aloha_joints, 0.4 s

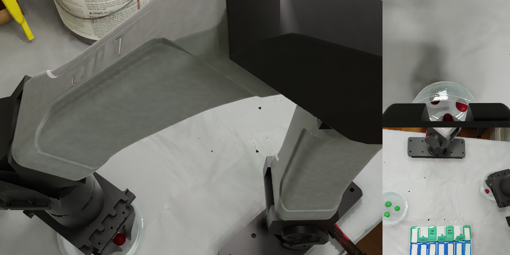R joints 50 93 49 -46 1 36, 122 181 19, 3 -1 -100, 25 -97 2, 12. Camera -21 186 558, 34 -29 -89, -64 -76 0
[0.879, 1.615, 0.853, -0.801, 0.024, 0.627, 0.17]

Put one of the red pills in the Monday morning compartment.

[0.825, 1.444, 0.968, -0.997, 0.094, 0.595, 0.07]
